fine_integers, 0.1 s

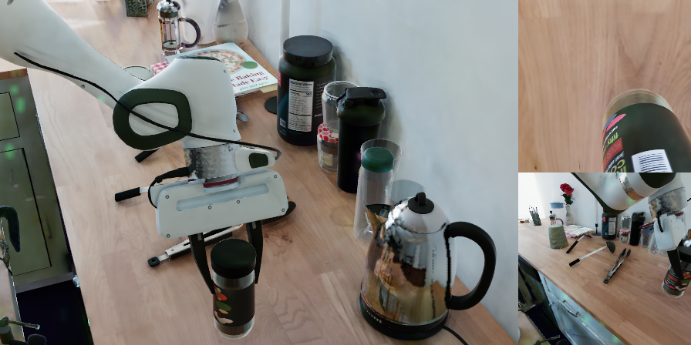R 433 -434 139, -5 -46 -89, 100 -7 -2, 64. Camera 154 -1156 893, 33 74 -58, 91 -41 0
43297,-43392,13937,20317,19002,-5203,6428

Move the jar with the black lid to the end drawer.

42276,-43853,13413,20071,19018,-5033,2323
